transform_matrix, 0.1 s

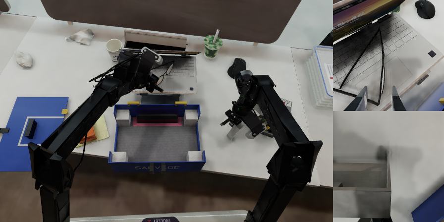R 378 -292 95, 1 1 -100, -54 84 0, 7. L 517 8 202, 62 -51 -60, -64 -77 0, 31. Camera 4 8 850, 49 -5 -87, -4 -100 4
right matrix: -0.845 -0.535 0.009 0.378 -0.535 0.845 0.010 -0.292 -0.013 0.004 -1.000 0.095; gripper: 0.007
left matrix: 0.462 -0.638 0.616 0.517 -0.384 -0.770 -0.510 0.008 0.799 -0.001 -0.601 0.202; gripper: 0.031

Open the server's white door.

right matrix: -0.885 -0.465 -0.006 0.383 -0.465 0.885 0.002 -0.293 0.005 0.004 -1.000 0.094; gripper: 0.000
left gripper: 0.032
